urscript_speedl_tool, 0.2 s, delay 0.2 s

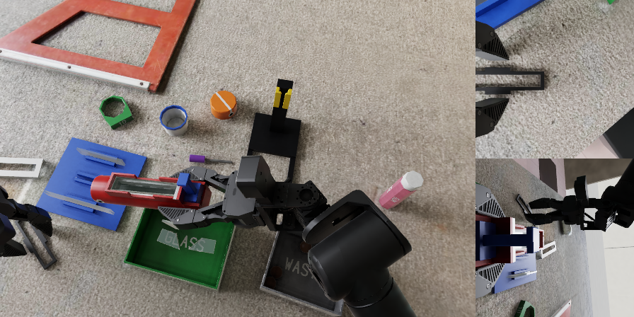R -121 624 206, -92 35 15, 20 9 98, 52. L -416 746 154, 13 98 -14, -76 0 -65, 52. Camera 761, 0 91 41, 100 0 0

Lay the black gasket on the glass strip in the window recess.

speedl(in_tool([0.000, 0.000, 0.000, 0.00, 0.00, 0.00]), a=5) # right
rq_move(166) # right
speedl(in_tool([0.007, 0.007, -0.043, 0.00, 0.00, 0.00]), a=5) # left
rq_move(199) # left
